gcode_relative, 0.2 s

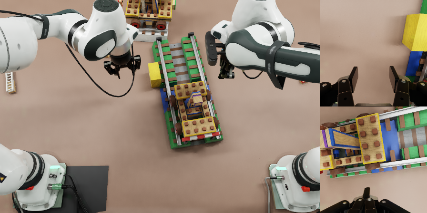R 333 -209 233, -15 5 -99, 99 2 -15, 0. L 369 168 179, -9 -2 -100, 21 -98 0, 55. Camera -93 19 1035, 35 1 -94, 0 -100 -1

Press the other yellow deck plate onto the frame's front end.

T1 G91 G1 X-7.6 Y11.8 Z-7.5 A-0.6 B2.3 C2.2 S0.0
T2 G91 G1 X2.5 Y21.1 Z-0.3 A-0.3 B0.5 C0.0 S55.3
